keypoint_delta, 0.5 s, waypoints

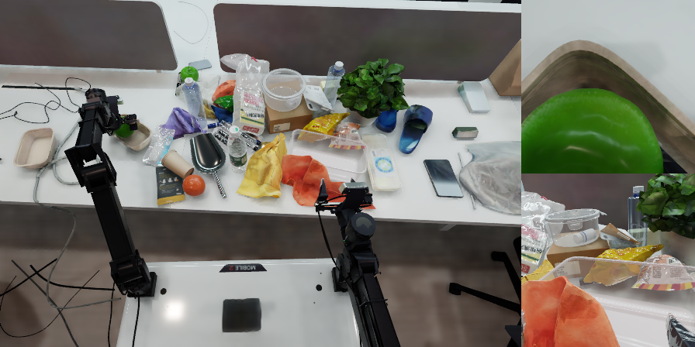R 235 757 437, -9 3 100, 99 10 9, 88. L -532 879 754, -6 87 50, 99 -1 15, 77. Camera 925, 0 85 53, 100 -1 0

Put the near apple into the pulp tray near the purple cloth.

R500500500 L500499500511500502490500499
